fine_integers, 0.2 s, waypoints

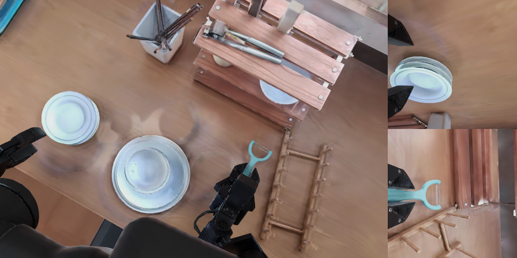R 305 -54 64, 71 -3 -70, -4 -100 0, 20. L 113 442 85, 67 -21 -71, 68 -22 70, 63. Camera 164 22 1275, 14 8 -99, 49 -87 0
30473,-5399,6414,28780,-582,12073,1963,11298,44171,8487,19805,14374,5949,6276

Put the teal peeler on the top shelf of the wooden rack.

30290,-5219,7999,28848,-580,12096,0,11314,44185,8484,19803,14367,5955,6332
